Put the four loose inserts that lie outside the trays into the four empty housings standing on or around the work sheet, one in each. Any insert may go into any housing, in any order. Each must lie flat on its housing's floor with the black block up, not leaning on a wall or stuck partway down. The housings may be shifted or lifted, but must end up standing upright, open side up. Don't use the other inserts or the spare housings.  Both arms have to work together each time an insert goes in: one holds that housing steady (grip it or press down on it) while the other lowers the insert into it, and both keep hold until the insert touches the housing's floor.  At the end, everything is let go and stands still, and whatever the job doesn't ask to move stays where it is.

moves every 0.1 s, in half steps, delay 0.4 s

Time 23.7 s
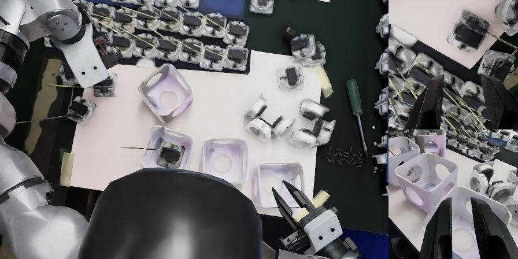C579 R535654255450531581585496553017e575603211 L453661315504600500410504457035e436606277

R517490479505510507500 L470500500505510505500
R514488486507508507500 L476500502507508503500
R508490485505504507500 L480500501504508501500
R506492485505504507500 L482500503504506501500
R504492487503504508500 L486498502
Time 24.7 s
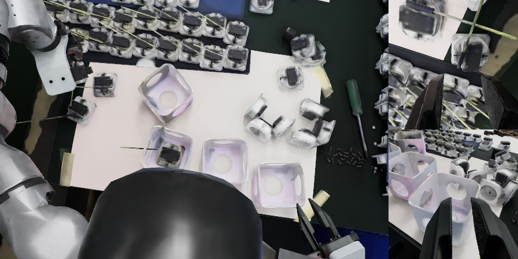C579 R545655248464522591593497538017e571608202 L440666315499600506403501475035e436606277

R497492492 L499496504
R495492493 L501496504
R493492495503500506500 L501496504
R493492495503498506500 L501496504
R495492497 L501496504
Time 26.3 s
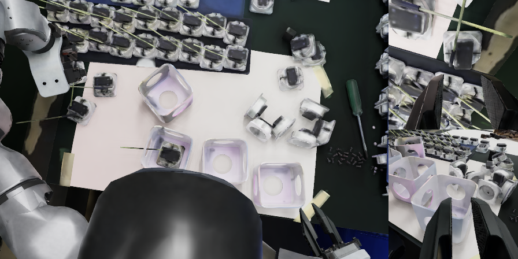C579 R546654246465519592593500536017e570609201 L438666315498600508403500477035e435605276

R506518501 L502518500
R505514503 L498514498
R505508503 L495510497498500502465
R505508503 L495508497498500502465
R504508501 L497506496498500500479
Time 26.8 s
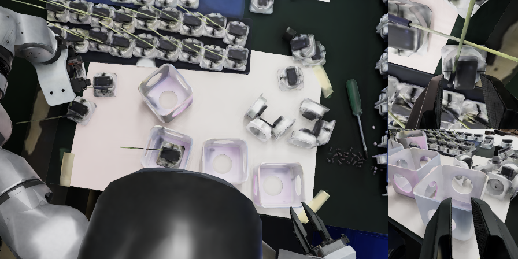C579 R543659246464519591593500537017e569614200 L438673314500600508403502477035e434608275

R504508501 L497506496498500500479
R504508501 L497506494498500502479
R504508501 L501486496
R504506501 L505468495
R504506501 L518444497
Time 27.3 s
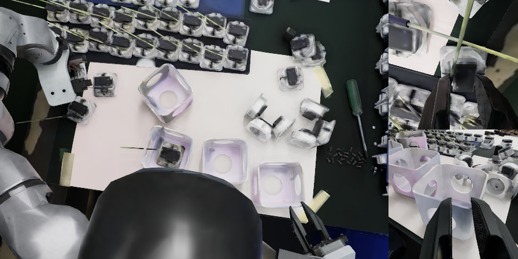C579 R543660246464518591593500537017e569615200 L438674314500600508403502477021e434609275

R504506501 L535430501499500494490
R504506501e494498489 L559438500497502492490
R504506501e494498489 L574450495495502493490
R504506501 L572466494497502494490
R502506502 L575472491497502494490
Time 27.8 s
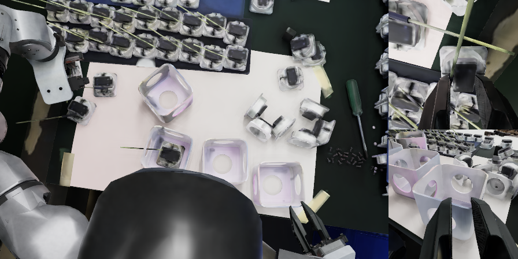C579 R543660246464518591593500537017e569615200 L438668314496600508403498477021e433607275

R502504500 L579472490497502494490
R502504500 L587468489497502494490
R502504500 L563478491497502494490
R502504500 L561480487497500494490
R502504500 L568476484497500494490
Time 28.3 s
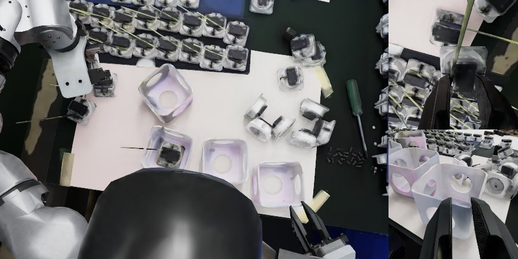C579 R544660247464518592593500537017e568615199 L449660313497600506402498479021e433603275

R502504500 L584472480497502494490
R502504500 L585478475495502495490
R502504500 L585484473495502495490
R502504500 L585488471495502495490
R502504500e492498489 L584490467497502494490
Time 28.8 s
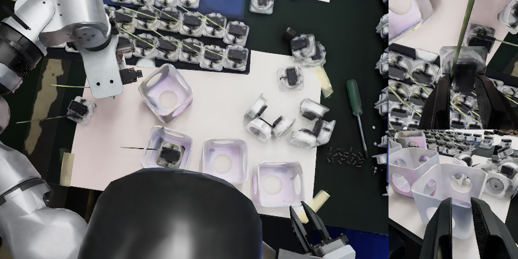C579 R544660247464518592593500537017e568615199 L464655310497600504402498480021e437602277

R502504500e492498487 L584490463497502494490e541480516
R502504500 L583490462e545476516
R502504502 L579494458493500497490
R502504500 L576500452492500497490
R502504500 L576496454493500497490
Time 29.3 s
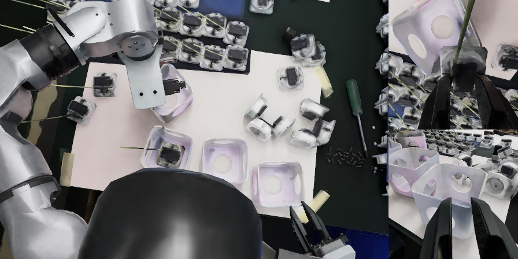C579 R544660246464518592593500536017e568615198 L481653304498600501402498482021e444601281

R502504500 L550494470
R502504500 L550492468e537480503
R502504500 L557490461497500496490e545476502
R502504500 L571494449495502497490
R502504500 L547500463493500497490
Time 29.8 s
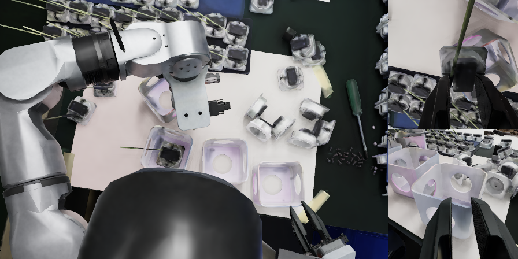C579 R544660247464518592593500537017e567615197 L497653295498600498401498484021e454599284

R502504500 L547496465495500497490
R502504500 L555492460
R502504500e492498487 L571490447495502495490e561486491
R502504500e490498487 L549490464497498494490e541482492
R504504499 L545492463495498497490
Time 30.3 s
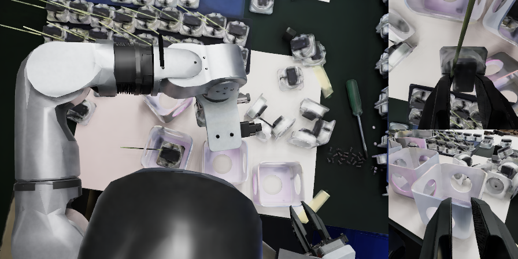C579 R544660247464518592593500537017e567615197 L507653287498600496401498485021e464597284

R502504500 L548496455493498497490
R502504500 L564494442493500497490
R502504500 L547490463497498494490
R502504500 L547490461497498494490
R502504500 L550490454495498495490
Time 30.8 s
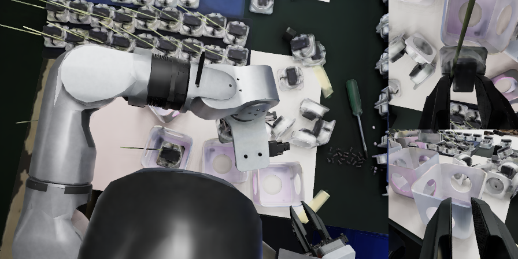C579 R544660247464518592593500536017e566615196 L518653278498600495401498486021e474595283

R502504500 L558492443493500495490
R502504500 L545490459495498495490
R502504500 L537492466495498497490e531492477
R502504500e492498489 L532494469e527490478
R502504500e490498487 L530498467
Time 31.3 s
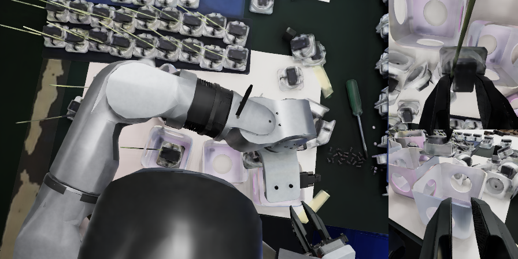C579 R544660247464518592593500537017e566615196 L528653267499600493401498488021e485596278

R502504500 L525498474495500497490
R502504500 L521498479
R502504500 L519496481495498497490
R502504500 L516494484
R502504500 L514494486
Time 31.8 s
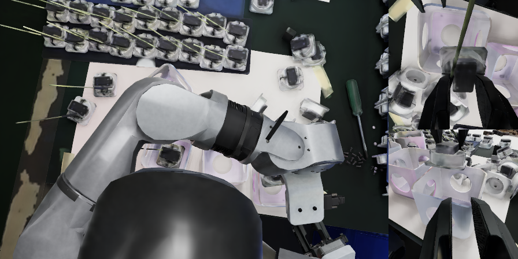C579 R544660247464518592593500536017e565615194 L535653260499600492401498488021e492595273

R502504500 L514494486
R504504499 L514496486
R504504497 L512494486
R504504497 L510494488
R502504498 L509494491
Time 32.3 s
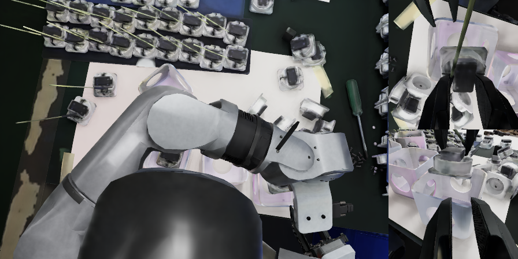C579 R544660247464518592593500537017e565615194 L538653257500600491401499488022e494596271

R502504500 L507496493
R502504500 L505496495
R502504498e493498491 L503494493
R502504498e493498491 L503496493
R504504499 L503496493
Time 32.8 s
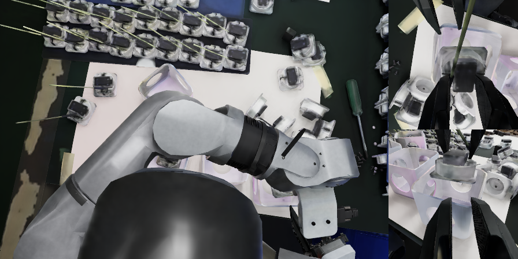C579 R544660247464518592593500537017e565615194 L539653256500600491401499487022e496596270

R502504500 L503496495
R502504500 L502498498
R502504500
R502504498
R502504498
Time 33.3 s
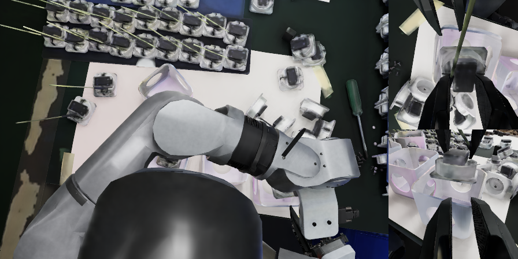C579 R544660247464518592593500536017e564615193 L539653255500600491401499487022e496596270

R502504498 L496512501498500500508
R502504498 L492524501
R502504498 L490552503
R502504498 L491566505
R502504498 L493554505
R502504498 L497546507506502499500
R502504498 L499542506506502499500
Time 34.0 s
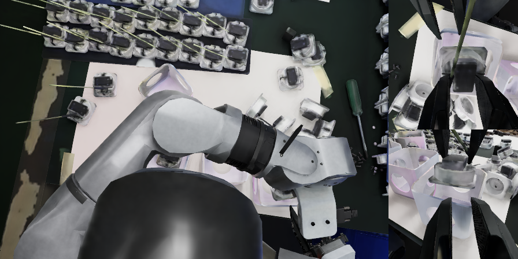C579 R544660247464518592593500536017e564615193 L539655255501599488401499487022e495598270

R502504498 L501544504
R502504498 L501536506506504499500
R502504498 L501524506
R502504498 L499520504
R502504498 L500520502
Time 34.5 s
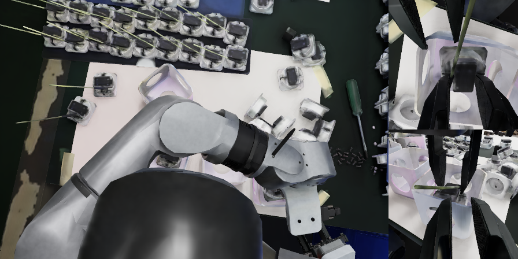C579 R544660247464518592593500536017e564615193 L538666254501599487401499486022e495604271

R502504498 L500520500
R502504500 L500516502
R502504500 L498514502
R502504498 L498514502
R502504500 L498516502
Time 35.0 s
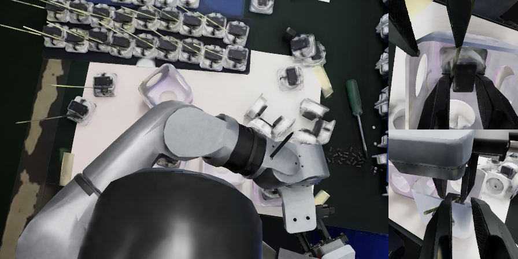C579 R544660247464518592593500536017e564615193 L538671255501599488401499486022e496607270

R502504500 L498516502
R502504498 L499512504
R502504498 L497510507
R502504498 L497508507
R502504500 L497506508
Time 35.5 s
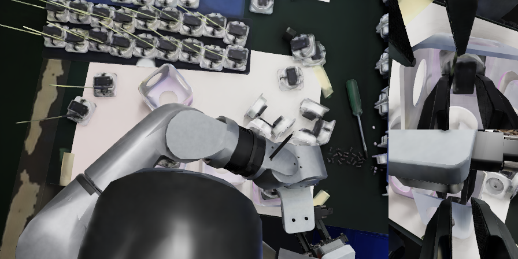C579 R544660247464518592593500536017e564615193 L538673254502599487401500487022e496609269

R502504500 L497506508
R502504498 L497506508
R502504498 L497506508
R502504498 L497506507
R502504500498502500490 L497506507504500501514
R502504500498502500490 L497504508504500501507
R502504498496500499494 L500502502
R499506496
R499506496
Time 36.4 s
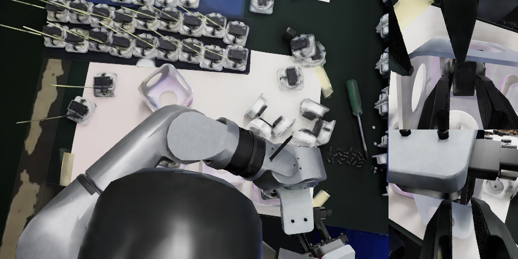C579 R544660247464518592593500536015e564615193 L538674254501599487401500488024e496609269

R500506498
R500506498
R500506498 L498482500
R499506496 L498462500
R500506498 L499436496
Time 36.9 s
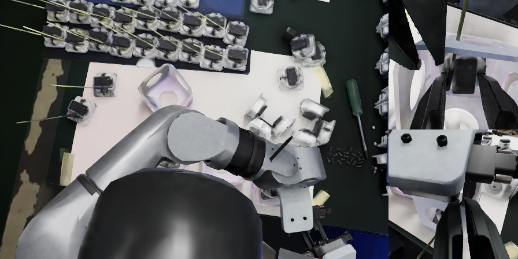C579 R544660247465518592593500536005e564615193 L538674255501599488401500488029e496609269

R500506498 L503420490
R500506498 L500432486494500499500
R500494498 L493440491492496499500
R498482498 L486442500492492499500
R494474499 L469456521492482497507
R487468506502496500500 L455474535491474495507
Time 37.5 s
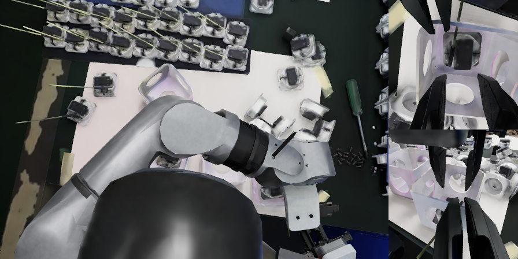C579 R544660247465518592593500536005e564614193 L538664257501600492401500487029e495603271

R487468510506496501500 L461488526493480497500
R484470513504494501500 L459492524493480497500
R480472513502492500500 L454494529493478495500e440508531
R479474511502492500500e500478498 L453494535493474495500e436510530
R470478515500490498500e500480498 L454494533495476493500
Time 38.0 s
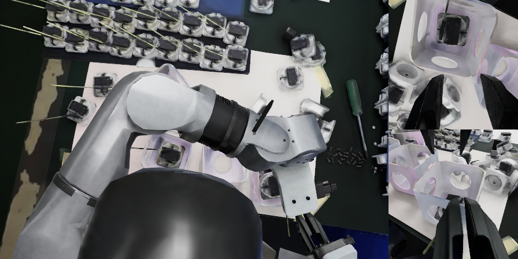C579 R544658246465524591593500536004e565610193 L532656263504599490403501474035e487597277

R460482520498488498500 L453490541497476492500
R458482520497484496500 L457490537497478492500
R457484523497486496500 L456492531495478493500
R453484521495484497500 L450492534495476493500
R455484521495486497500 L456492531495476493500
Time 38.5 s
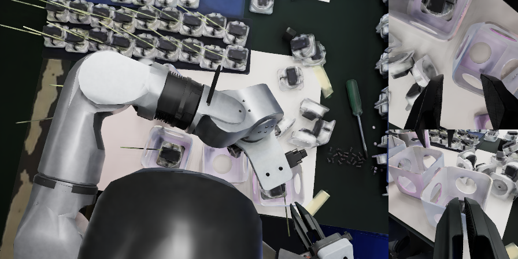C579 R540656247463529588592500539004e566605194 L521656272509599486410502455036e474598283

R453486521493484497500 L456490529495478493500
R449486524493484497500 L452490531495476493500
R455484523496486499500 L454490531495478493500
R455484523494488499500 L455490527495478491500e441510486
R451484525492488497500 L452490531495476491500
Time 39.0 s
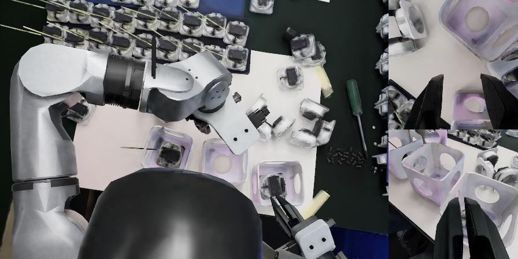C579 R532656250455539580587499549004e569601198 L509656282515598487422504437036e459599284

R453484523494488499500 L456488531499478492500
R470484515498494502500 L457486535501480492500
R485486508 L449488536499476492500
R489484508503500508500 L453488535499476492500
R489482508505500507500 L454488533499476490500
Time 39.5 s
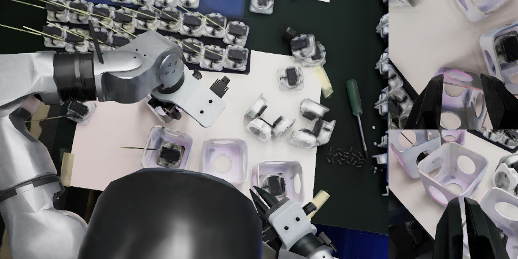C579 R523656254449549571581499559004e572600203 L496656289521597486438502421036e445601282

R489480510505500507500 L448490532497474490500
R489480510507500507500 L452488529497476490500
R491482507507500505500 L453490527497476490500
R495488507 L448492530497474490500
R496494503 L455492527499478492500
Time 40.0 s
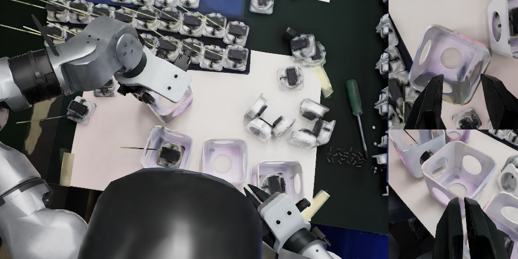C579 R522657254449551569580499560004e572601204 L483656297526596490455503411036e436600277

L457502524499480490500e481514481
L457512523499478490500e481520483
Re503498510 L455512527501478492500
Re504496512 L464506530505482493500
L471506522505486493500
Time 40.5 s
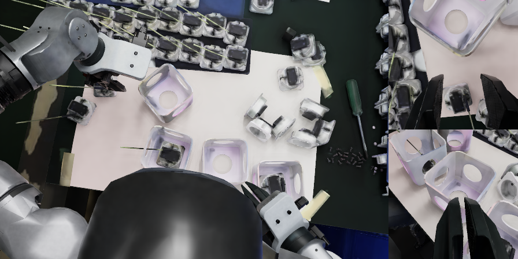C579 R521655255448548570580500560004e572601204 L470657303531595493474501403036e429601271

R502502498 L474506518503488493500
L482502517503490493500
L488500514503492493500
L494500511501494494500
L497498510501496494500
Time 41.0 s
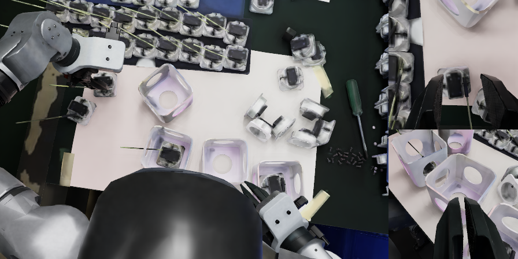C579 R520654255447547571580500560004e573601205 L461662305534594494488499401036e427604269

L497496510501496494500
L501496508501496494500
L501496506501496494500
L501496506501496494500
L503494506503498493500
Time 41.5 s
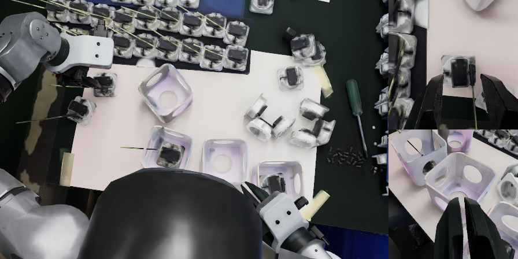C579 R520654255448548570580500560004e573601205 L456665308535594497494499400036e426606268

L505492507503498493500
L509490505503500493500
L507488507501498494500
L509488505501500494500
L509488505
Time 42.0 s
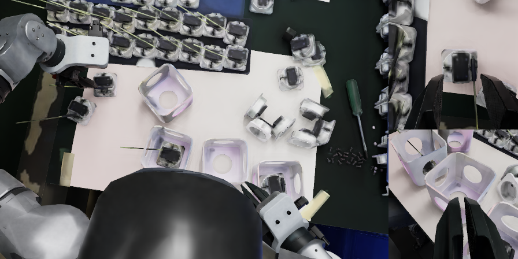C579 R520654255448548570580500560004e573601205 L455667308535594497497498400036e426606268

L508490503
L507494503
L502496502
hold
hold
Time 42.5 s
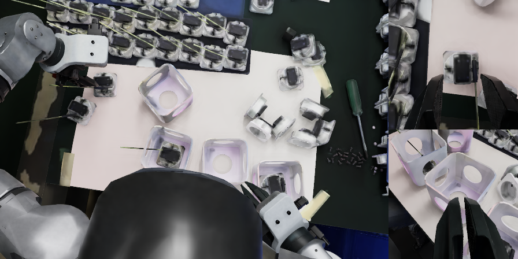C579 R520654255448548570580500560004e573601205 L455666308537593498497499400036e426607268

hold
hold
R499510504 L500514498
R499518508 L501528496500496500500
R499528506496502501500 L501538496
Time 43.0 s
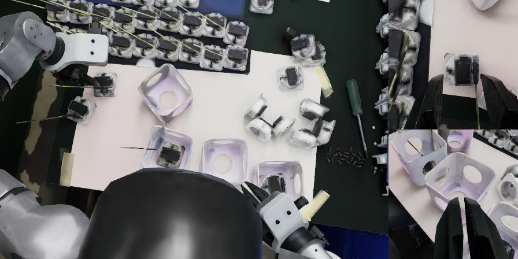C579 R520654255448548570580500560004e573601205 L456665309538593498497499400036e426607268

R500532500494502499500 L501542494
R500528498494502501500 L499536496
R499524496 L497530496
R499518496 L497520496
R501516496 L495516497
R501510496 L497512496501500504464
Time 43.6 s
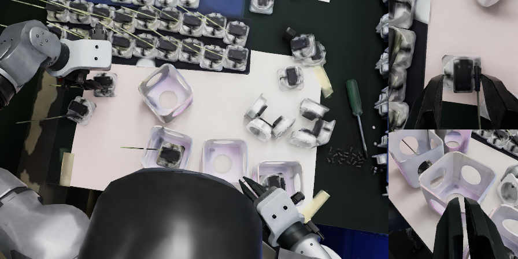C579 R520657258448546572581499559004e572606203 L456671308539592499499499400036e426609268

R501506496 L495510497499500504464
R501506496 L495508495498500502478
R501506496 L495510495498500502479
R501506496 L497508494498500502479
R501506496 L497508494498500502479
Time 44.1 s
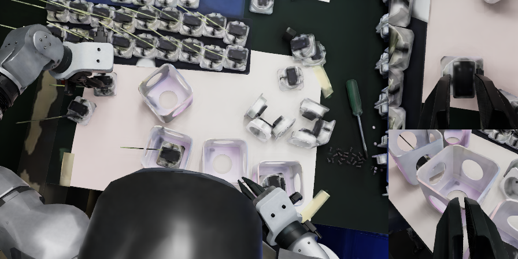C579 R520660258448546572581501559004e571609202 L456673309539592500499500400022e427610269

R501506496 L497488494
R502506498 L497468494
R502506498 L506444497498504502490
R500506498 L517426506500510500490
R502504498 L535424507500520498490
